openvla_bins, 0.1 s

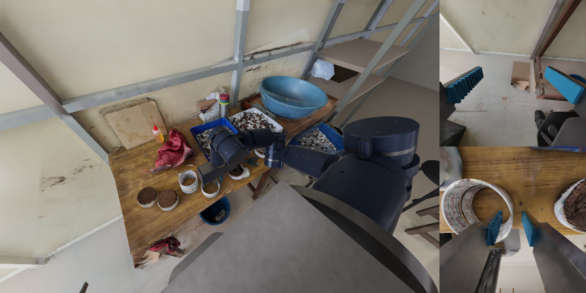R -8 164 662, -2 65 76, 86 -38 34, 28. L -551 555 522, -45 2 89, 78 -47 40, 92. Base. Head -38 50. Camera 656, 1 -65 -76

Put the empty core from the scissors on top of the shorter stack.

131 120 121 128 128 128 78 128 128 128 128 128 128 254 128 128 128 128 128
